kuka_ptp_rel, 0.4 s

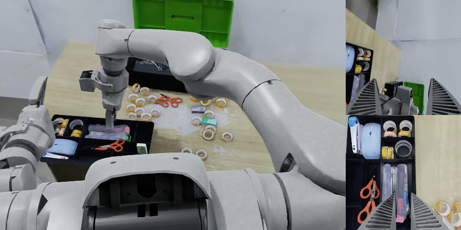R joints 6 18 -119 -38 65 -52 47, 543 138 60, 4 16 -99, 98 -18 1, 31. L joints 126 -12 -10 -167 -96 12 56, 440 266 277, 93 3 -36, 36 2 93, 119. Camera -169 -13 903, 65 -5 -76, -8 -100 0

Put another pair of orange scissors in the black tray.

R: PTP_REL {A1 0.68, A2 -0.66, A3 0.19, A4 -1.30, A5 0.57, A6 -0.33, A7 -0.45}
R: GRIP(31.1)
